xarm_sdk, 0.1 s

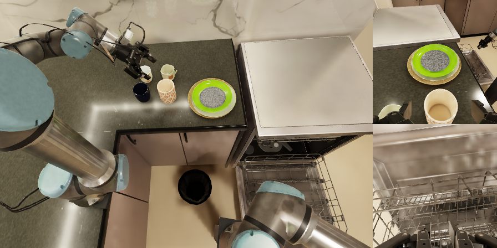R 139 -785 419, 56 21 -80, -24 97 9, 30. L 502 205 1045, 11 -69 -72, -99 -16 0, 87. Camera 33 -155 1662, 40 21 -89, 33 -94 -7
right.set_servo_cartesian([138.8, -785.2, 419.1, 173.7, 36.1, -169.8])
right.set_gripper_position(296)
left.set_servo_cartesian([501.7, 204.8, 1044.8, -179.9, -44.2, -80.9])
left.set_gripper_position(848)

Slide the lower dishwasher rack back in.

right.set_servo_cartesian([118.3, -753.4, 337.3, 179.9, 36.3, -160.3])
right.set_gripper_position(290)
left.set_servo_cartesian([501.8, 204.8, 1044.8, -179.9, -44.3, -80.8])
left.set_gripper_position(850)
